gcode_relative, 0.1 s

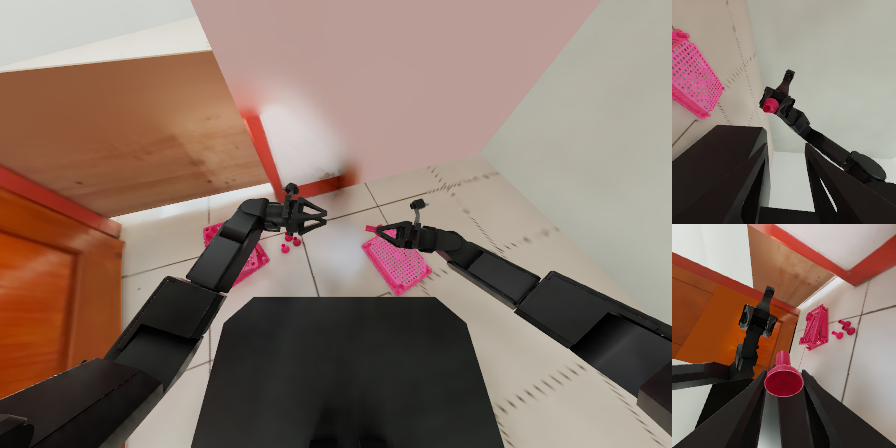R 462 -98 311, 23 97 -6, 37 -14 -92, 36. L 477 59 358, 0 -100 -8, 1 -8 100, 39. Base. Camera 220 25 769, 50 0 -87, 0 -100 0

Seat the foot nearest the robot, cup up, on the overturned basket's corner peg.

T1 G91 G1 X1.1 Y-2.9 Z-3.5 A-0.6 B1.3 C-1.7 S0.0
T2 G91 G1 X0.4 Y0.9 Z0.1 A0.0 B0.0 C0.0 S40.1
